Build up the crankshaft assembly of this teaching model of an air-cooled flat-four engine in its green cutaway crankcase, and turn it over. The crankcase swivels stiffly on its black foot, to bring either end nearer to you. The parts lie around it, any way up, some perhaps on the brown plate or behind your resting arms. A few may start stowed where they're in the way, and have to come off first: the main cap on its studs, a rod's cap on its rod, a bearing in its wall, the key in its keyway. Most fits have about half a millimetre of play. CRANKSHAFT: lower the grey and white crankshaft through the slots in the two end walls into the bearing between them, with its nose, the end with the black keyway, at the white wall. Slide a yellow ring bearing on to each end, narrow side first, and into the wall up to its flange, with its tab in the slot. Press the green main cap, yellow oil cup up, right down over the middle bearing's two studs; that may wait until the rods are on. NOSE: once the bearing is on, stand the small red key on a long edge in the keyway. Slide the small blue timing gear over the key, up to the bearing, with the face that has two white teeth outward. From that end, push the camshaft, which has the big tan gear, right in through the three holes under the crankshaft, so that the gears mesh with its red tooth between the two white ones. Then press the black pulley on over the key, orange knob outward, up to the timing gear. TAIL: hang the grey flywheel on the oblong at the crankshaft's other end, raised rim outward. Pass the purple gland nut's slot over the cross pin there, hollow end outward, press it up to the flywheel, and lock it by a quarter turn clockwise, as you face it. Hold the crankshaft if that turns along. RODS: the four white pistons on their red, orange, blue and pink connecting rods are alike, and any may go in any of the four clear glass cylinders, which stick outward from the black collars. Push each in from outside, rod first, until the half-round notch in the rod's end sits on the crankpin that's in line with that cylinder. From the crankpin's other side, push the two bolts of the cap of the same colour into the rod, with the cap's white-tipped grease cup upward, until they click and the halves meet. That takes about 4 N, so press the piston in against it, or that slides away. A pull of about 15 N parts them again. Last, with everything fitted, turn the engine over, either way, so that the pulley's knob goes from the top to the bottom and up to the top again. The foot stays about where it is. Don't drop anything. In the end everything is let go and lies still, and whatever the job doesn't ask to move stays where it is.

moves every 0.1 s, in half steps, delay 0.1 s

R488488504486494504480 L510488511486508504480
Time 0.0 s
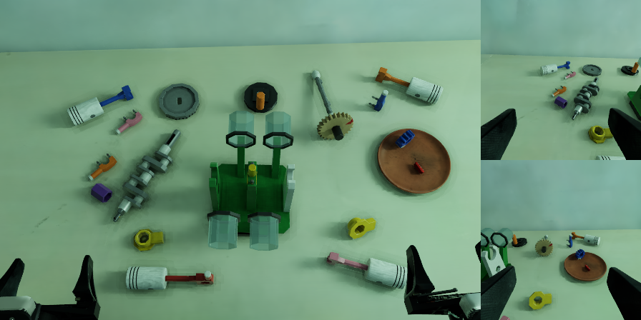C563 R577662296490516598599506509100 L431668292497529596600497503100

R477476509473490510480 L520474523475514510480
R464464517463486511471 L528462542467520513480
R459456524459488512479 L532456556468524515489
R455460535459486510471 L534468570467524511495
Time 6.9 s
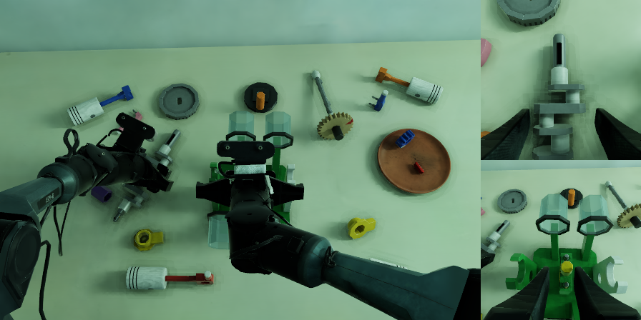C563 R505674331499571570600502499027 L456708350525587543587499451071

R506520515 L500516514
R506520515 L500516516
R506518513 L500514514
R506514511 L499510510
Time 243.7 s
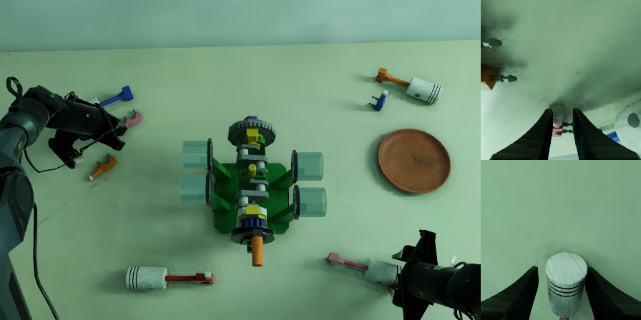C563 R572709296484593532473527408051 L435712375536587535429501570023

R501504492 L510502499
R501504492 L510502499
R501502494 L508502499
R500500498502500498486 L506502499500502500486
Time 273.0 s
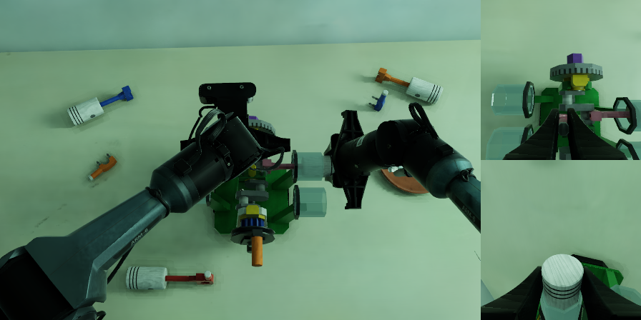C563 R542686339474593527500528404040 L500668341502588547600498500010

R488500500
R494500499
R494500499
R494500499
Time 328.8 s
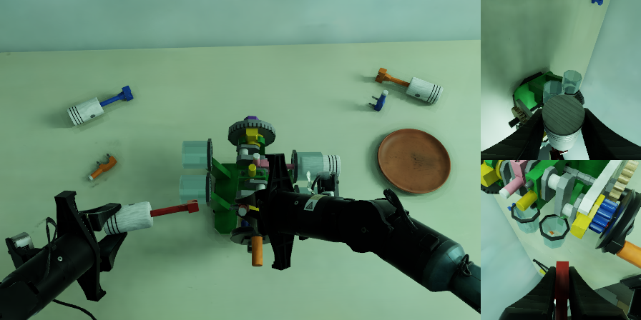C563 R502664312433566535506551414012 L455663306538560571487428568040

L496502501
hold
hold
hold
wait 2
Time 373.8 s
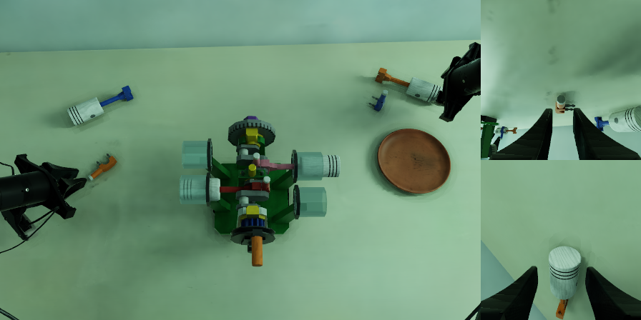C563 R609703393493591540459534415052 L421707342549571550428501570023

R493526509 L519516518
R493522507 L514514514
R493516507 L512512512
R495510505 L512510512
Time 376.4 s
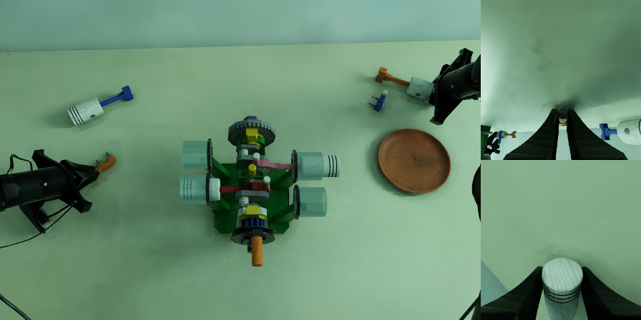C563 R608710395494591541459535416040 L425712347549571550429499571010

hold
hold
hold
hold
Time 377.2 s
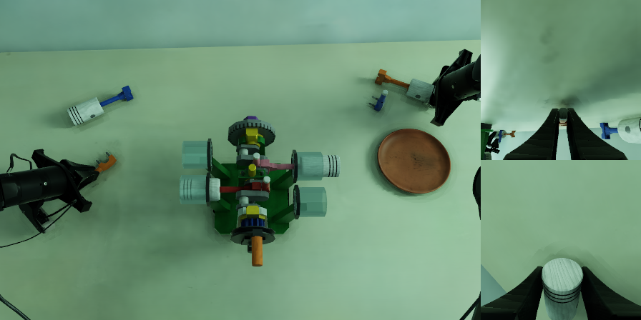C563 R607708393493592539460533414040 L426710346550572549430500571010

R469404454506484499490 L548416523515536520490
R466420446504482501490 L546426522517534520490
R467440450504484501490 L537438519515528518490
R466448448504484501490 L535442519515526518490
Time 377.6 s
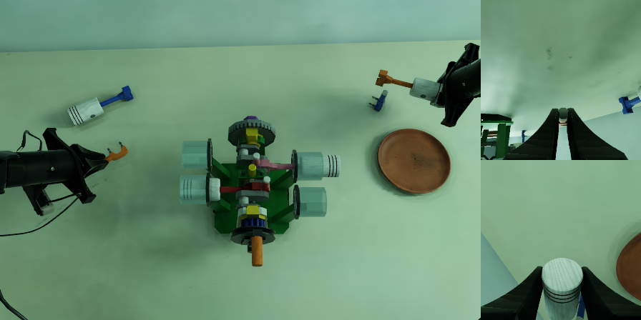C563 R603695384490592537468532411040 L433700349552574543445490583010

R466450446506486501490 L535440519515528518490
R467454450506486501490 L533440519515526518490
R468458446508488501490 L535438517515526518490
R467462442508488501490 L535438515517526520490
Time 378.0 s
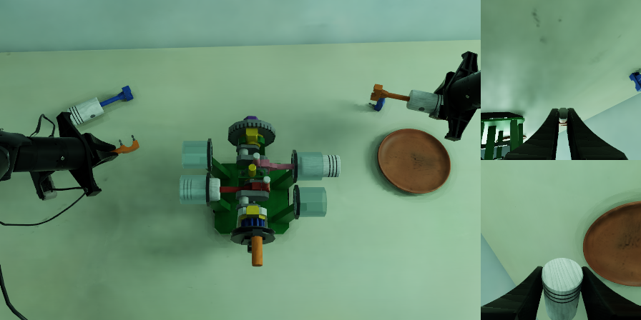C563 R598689373486593535476531408040 L439694351551576540459481589010

R470466444506488501490 L535440515517524520490
R470470444506488501490 L535438515517526520490
R469472440506488501490 L535434515519526519490
R469476442506490501490 L532436514519524519490
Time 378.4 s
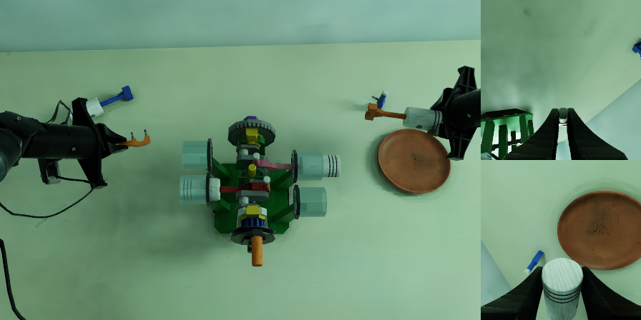C563 R593685361483592534482531407040 L445688352549579537475472593010

R469480440506490501490 L532434514519522519490
R469484438508490501490 L534432513519522521490
R471486442508490501490 L532432512519522519490
R471490440506490501490 L534430509521522521490
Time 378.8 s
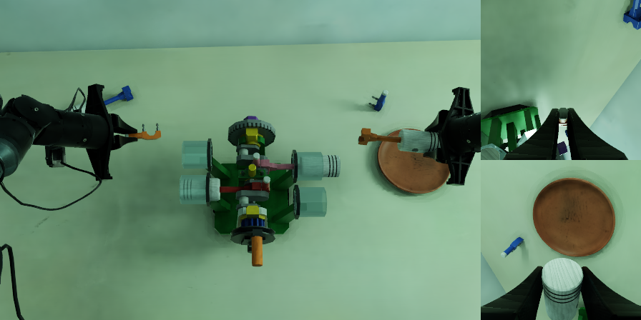C563 R588683348480592533489531406040 L451682353546581536491464593010

R471494438506490501490 L535430507521522521490
R473496439506492501490 L533432507521522519490
R471500440506492501490 L533432503521522521490
R469502440506492501490 L535432501521522521490
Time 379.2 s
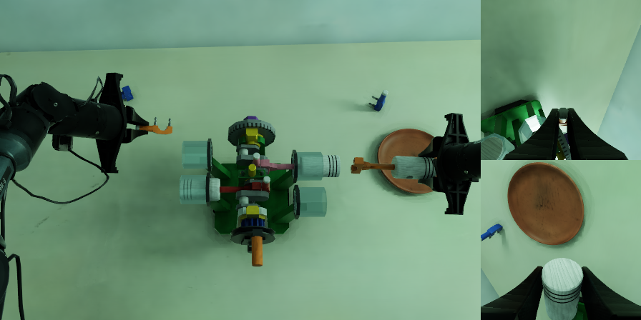C563 R583683335478592532494532405040 L458675353542583537507457590010

R472504443506492501490 L534436499521520521490
R461510451506494501490 L538432497524522523490
R449516457506496501490 L543428492524524527490
R460510477506498501490 L530438498521518521490
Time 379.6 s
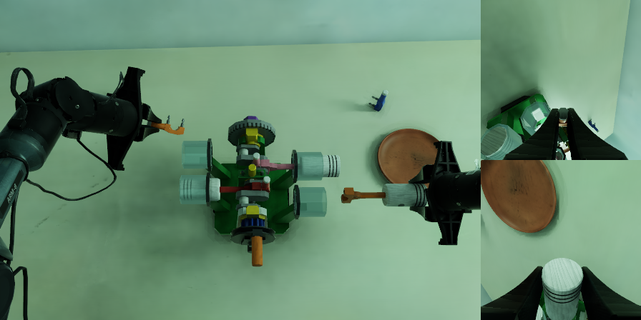C563 R577686324476592531500532405040 L465669352537585537525452584010

R481500497 L531438491521518521490
R495492511506504501490 L536438487522522525490
R500490514506504501490 L543438478525526531490
R500492512504506501490 L545438475527528532490
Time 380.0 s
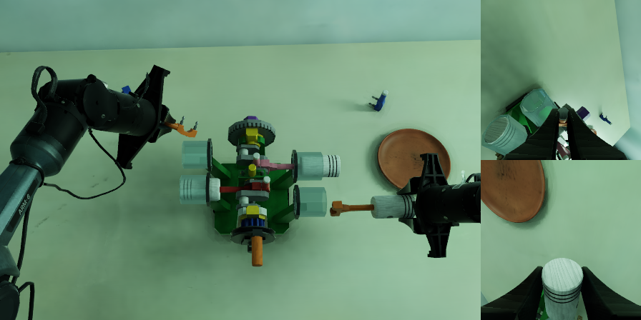C563 R573687321475592531502533406040 L472664349531587539543451576010

R499492510504506501490 L540446472527526534490
R499494510 L536452471525526535490
R499494508 L532460467525524535490
R499496504 L529468465523524535490
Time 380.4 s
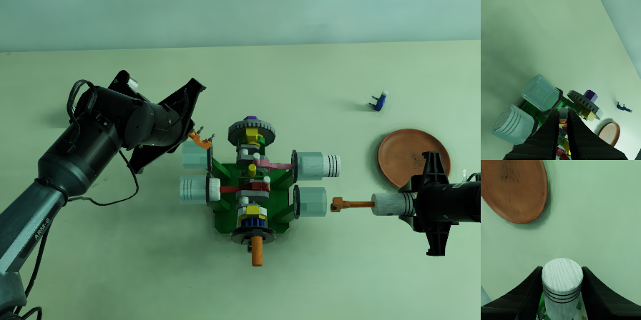C563 R573687322476591533500534406040 L480660343521588543565455561010

R499498504 L523480462521524535490
R501498504 L519486461519524536490
L515492462519524536490
L515494463519524536490
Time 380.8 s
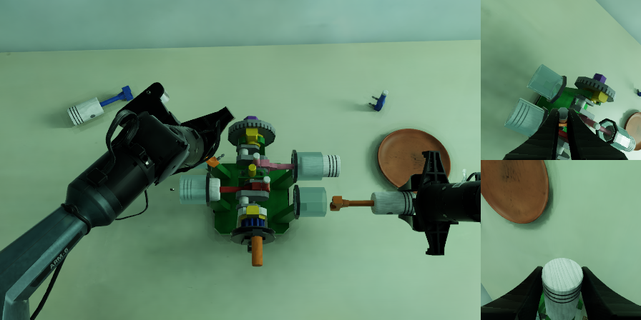C563 R573686322476591533499534406040 L485661335510588547582466546010

L513494466521526533490
L514490468523526533490
L514486472527526530490
L516482473528526528490
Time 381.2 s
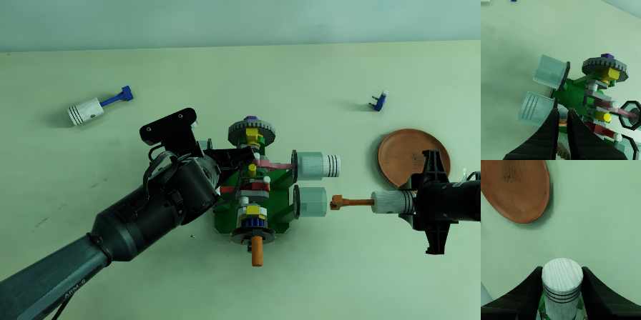C563 R573686322476591534499535406040 L488664328500585553594482529010

L519480475528526526490
L519478479527526522490
L514476488522520515490
L509480495519512507490
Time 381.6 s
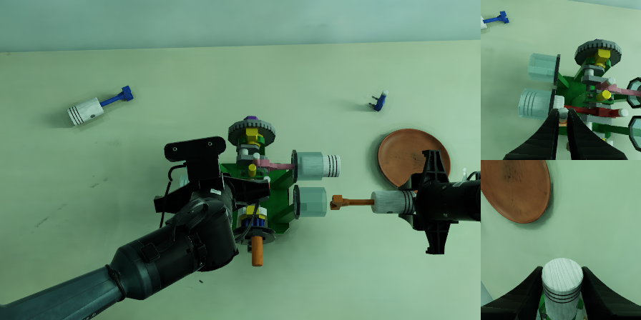C563 R573686322476591534499535406040 L491666323496578562599496511010

L508484499517508504490
L508486499514506500490
L510488501512508500490
L512490500512508500490
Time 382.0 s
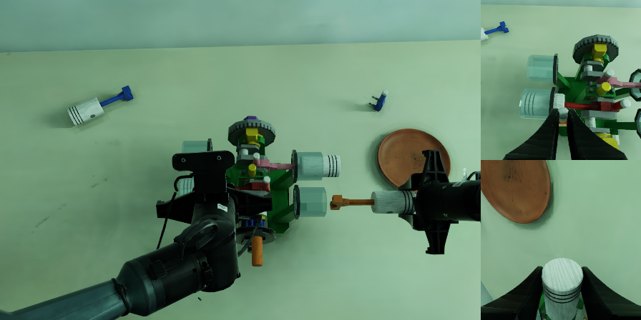C563 R573686322476591534499535406040 L491667321495575566600501506010

L514490500512508500490
L514488502510506497490
L513486504509506495490
L511484506507504495490
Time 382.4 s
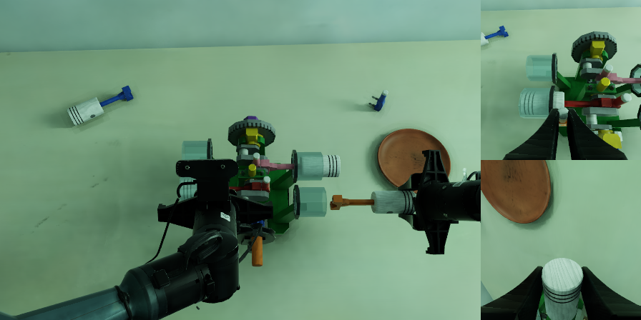C563 R573686322476591534499535406040 L492668320495573569600504503010

L509484507505502495490
L509482507505502495490
L509482507505502495490
L509482505505502495490
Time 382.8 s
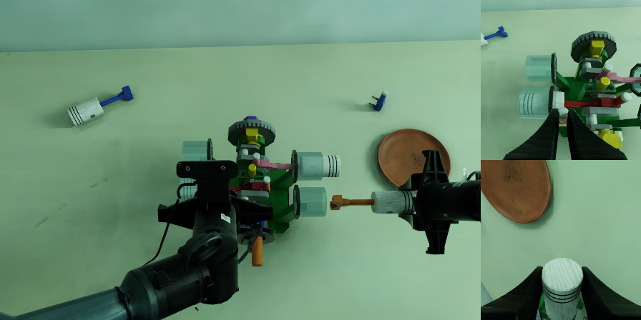C563 R573686322476591534500535406040 L492668320495572569600504503010

L509484505505502495490
L507488503
L504490501
L502492500
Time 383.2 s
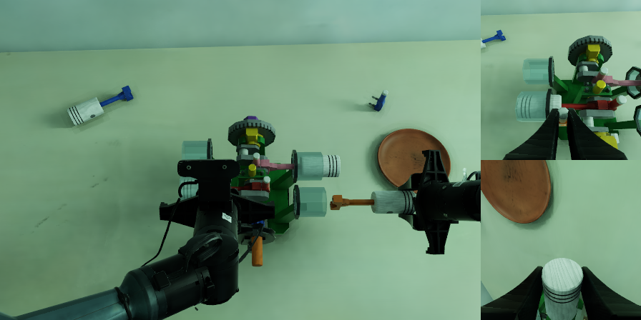C563 R573686322476591534500535406040 L493667321497571571600502502010

L500496500
hold
hold
hold
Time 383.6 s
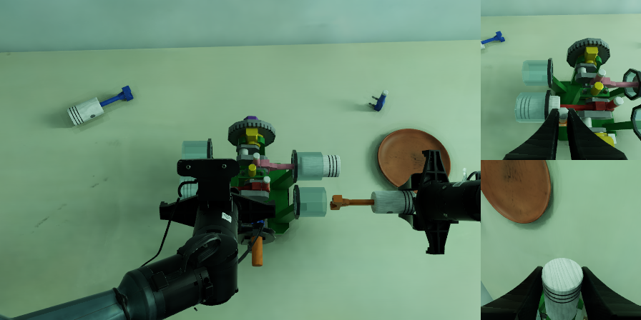C563 R573686322476591534500535406040 L493666321498570571600502502010

R496498501
R494496501502498500490
R490496501
R486496500
R486496500
R486498500
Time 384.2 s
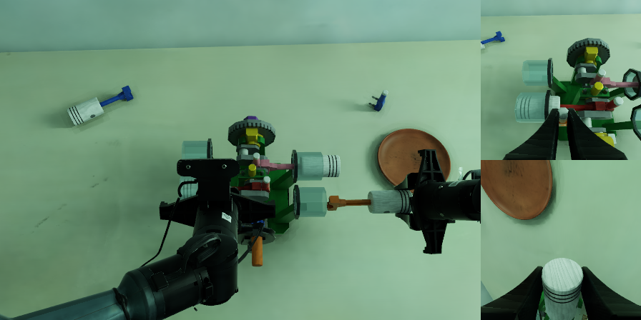C563 R571686322475591534501535406040 L493666321498570571600502502010

R486498500
R486498498
R486498498
R486498498
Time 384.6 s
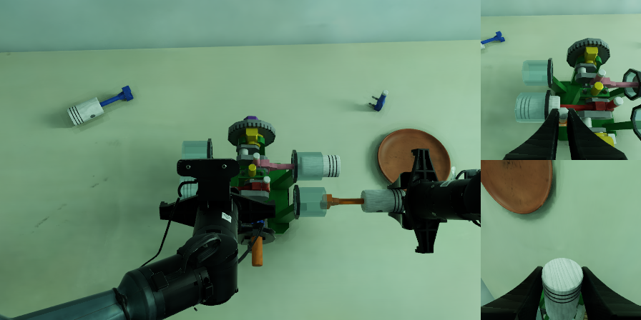C563 R568686323475591534500535406040 L493666321498570571600502502010

R492498497
R492500497
R490502497
R488504498
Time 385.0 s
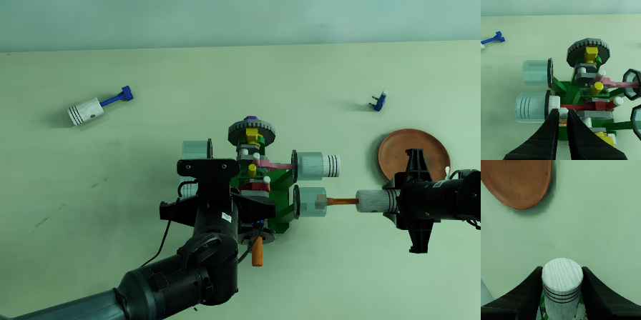C563 R566686323475591534500535406040 L493666321498570571600501502010

R486506498
R487508496
R489510494
R489510494
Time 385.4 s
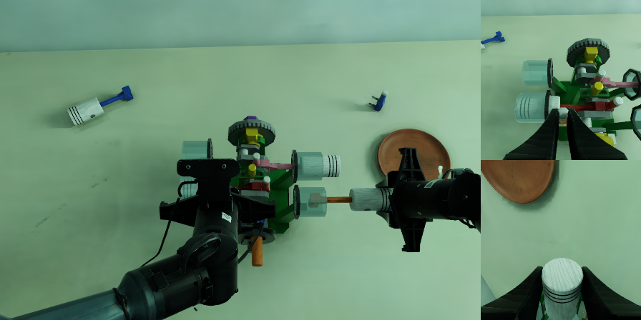C563 R563686323475590535500537407040 L493666321498570571600501502010

R487510492
R487508492
R487508494
R489508494
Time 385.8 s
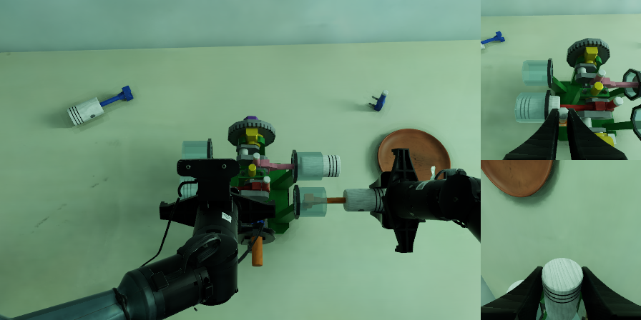C563 R560686323475590535500537407040 L493666321498570571600501502010

R487504494
R487502496
R487502496
R486500498
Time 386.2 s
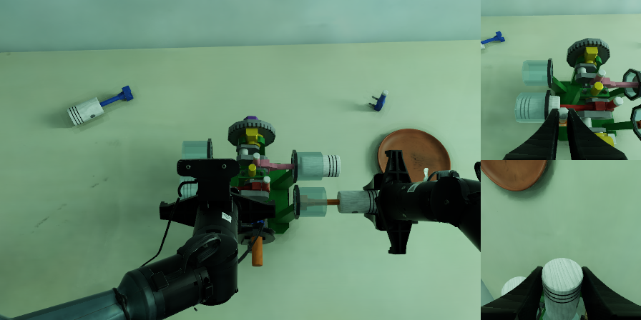C563 R558687322475591534500536407040 L493666321498570571600501502010

R486498500
R486496502
R486496502500502500490
R486498502
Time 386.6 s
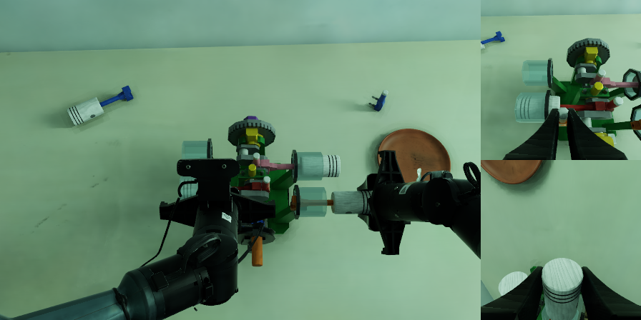C563 R555686322475591534500535406040 L493666321498570571600501502010

R486500500
R490500501
R494500501
hold
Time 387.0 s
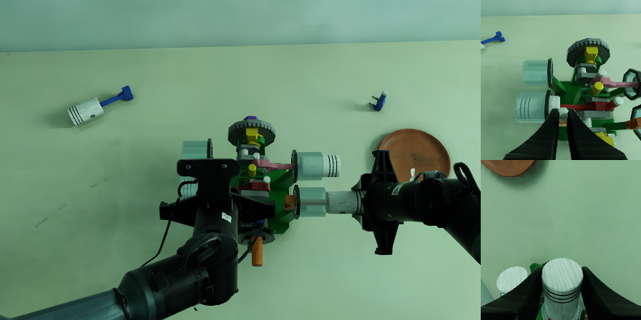C563 R553686322475591534499535406040 L493666321498570571600502502010

hold
hold
hold
hold
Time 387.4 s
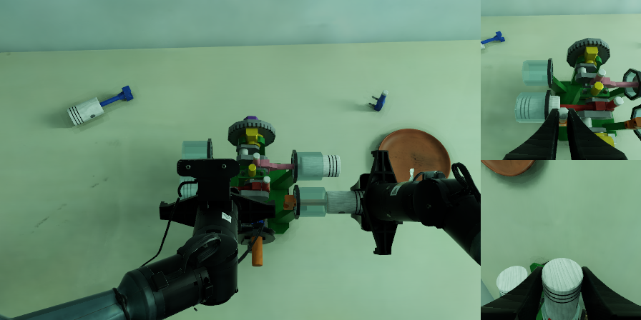C563 R552686322475591534500535406040 L493666321498570571600502502010

hold
hold
hold
hold
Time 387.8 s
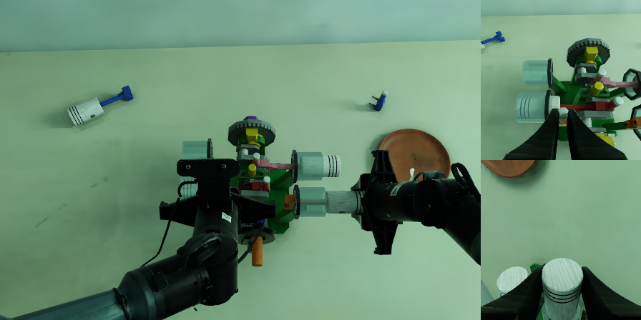C563 R553686322476591534499535406040 L493666321498570571600502502010

R498498502504500501490
R498498502508500501490
R492500499508500501490
R487500496
R491500495
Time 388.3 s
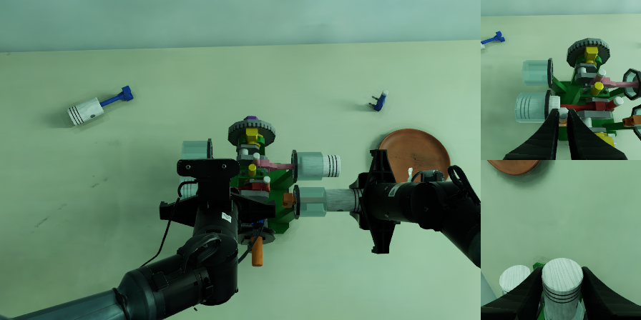C563 R552686323476590537500538408040 L493666321498570571600502502010

R500500500
hold
hold
hold
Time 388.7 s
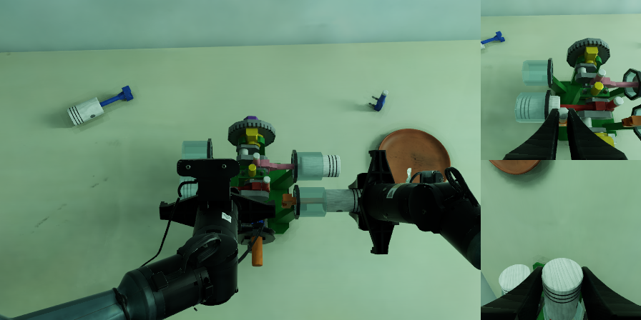C563 R552686323476590538500539408040 L493666321498570571600502502010

hold
R499498494
R500496488500502500490
R498496488
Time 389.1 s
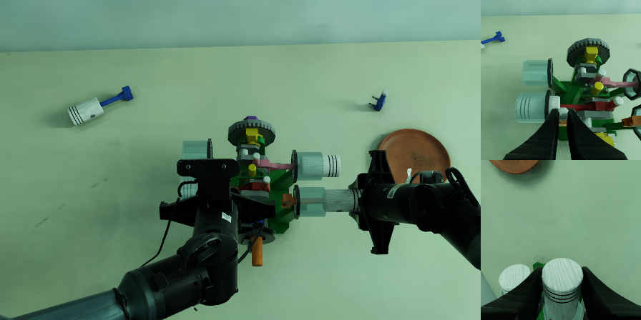C563 R552686323476589538500539408040 L493666321498570571600502502010

R499496490
R499498494
R499498496
R496498499
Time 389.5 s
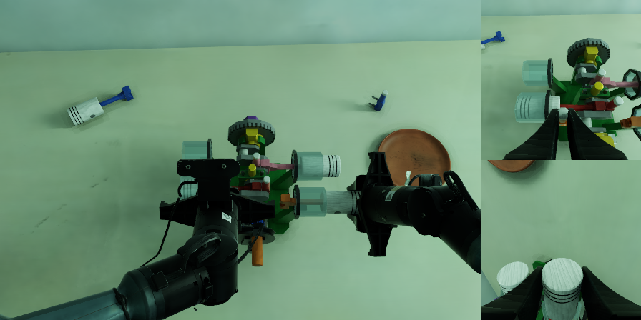C563 R551686322476589538498539408040 L493666321498570571600502502010

R492500501
R490500501
R488500502
R486498502500498498490
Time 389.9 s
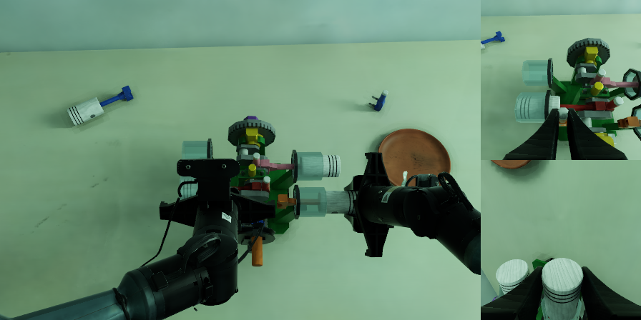C563 R549686322476589538498539408040 L493666321498570571600502502010

R488498502
R488500502
R486500502
R488500502
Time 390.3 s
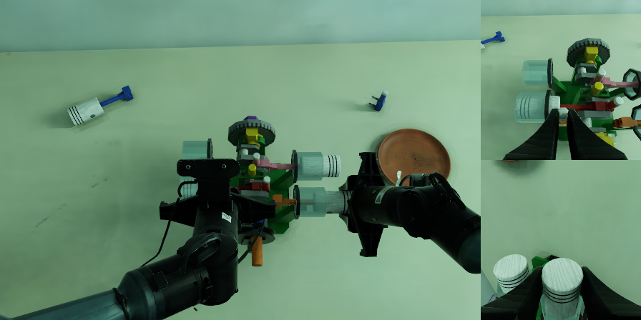C563 R547686322475589538499539408040 L493666321498570571600502502010

R490498501
R490498501
R488500502
R486500500500502498490
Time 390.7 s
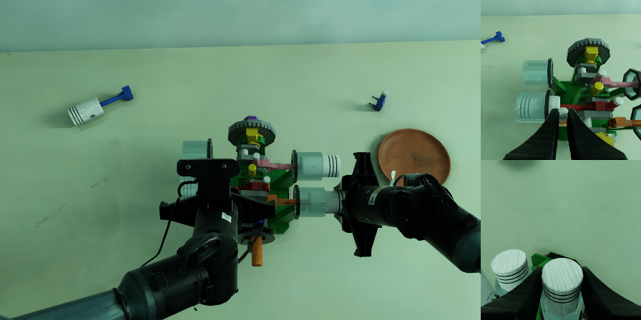C563 R545686322476589538499539408040 L493666321498570571600502502010

R488500500
R488500500
R486500500
R500500500500500500490
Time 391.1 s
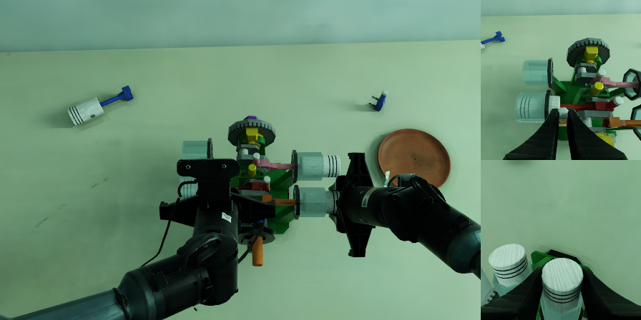C563 R542686322476589539499540408040 L493666321498570571600502502010

R500500500
hold
hold
hold
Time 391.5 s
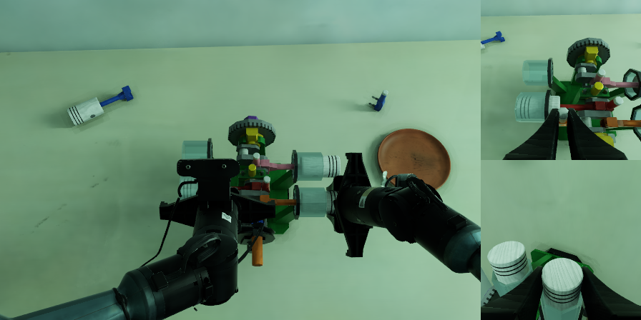C563 R542686322476589539499540408040 L493666321498570571600502502010

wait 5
R502500500500500500514
R500500500500500500509
R500500500500500500506
hold
hold
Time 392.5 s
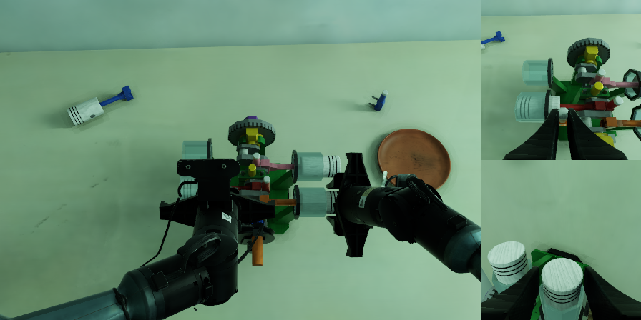C563 R542686322476589539499540408048 L493666321498570571600502502010

hold
R503486493
R508472487
R513456478
R516446473
R529460478488508504480
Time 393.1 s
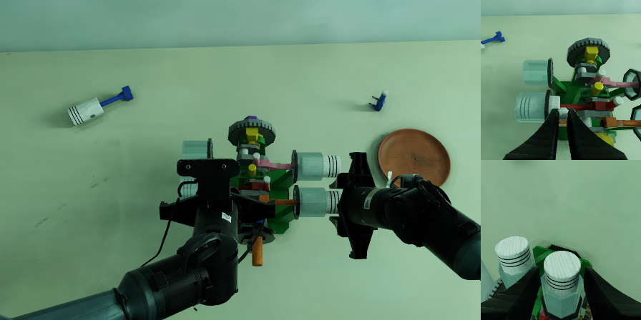C563 R542681320475589539499540408048 L493666321498570571600502502010

R540478486479514507480
R542498494469518513472
R534508497468518517480
R527520502466516519482
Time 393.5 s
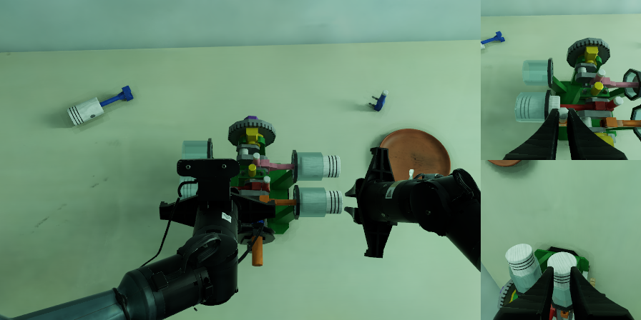C563 R548677319474591533489531405013 L493666321498570571600502502010

R523528505464516519491
R517530506466514519500
R511528506470510518500
R507524505476508516500
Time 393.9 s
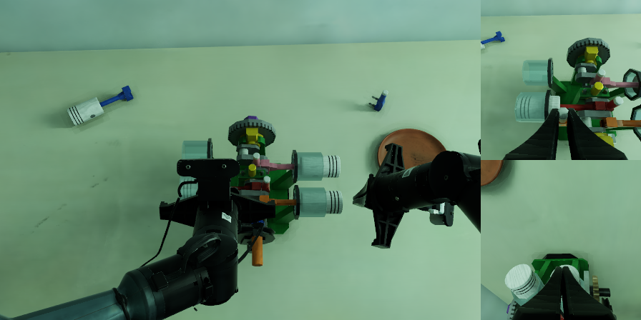C563 R552681321467592520477512404000 L493666321498570571600502502010

R504516501483504510500
R496512499485502510500
R490510499487502510500
R488512502487504510500
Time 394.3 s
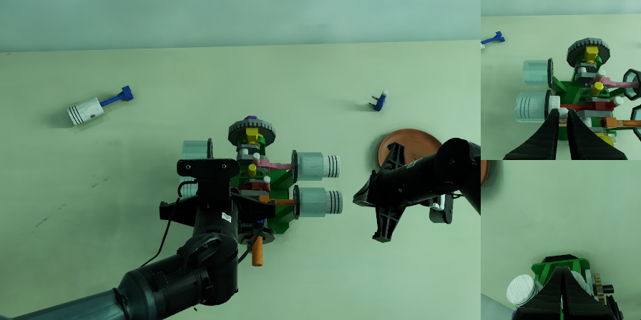C563 R552684322462591514473503404000 L493666321498570571600502502010

R486512502487504510500
R488510502489504508500
R492506499491502505500
R495504497493500505500
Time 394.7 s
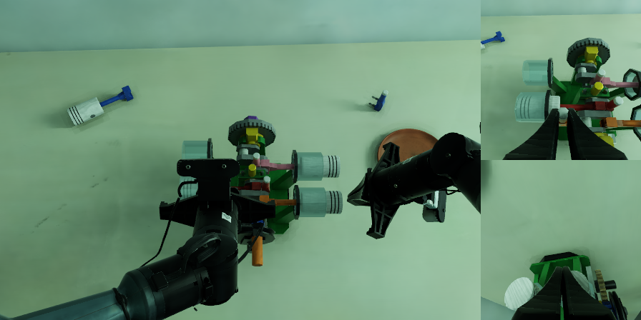C563 R550685323458590511471498404000 L493666321498570571600502502010

R497502496494500503500
R499502494
R501502496
R499502496
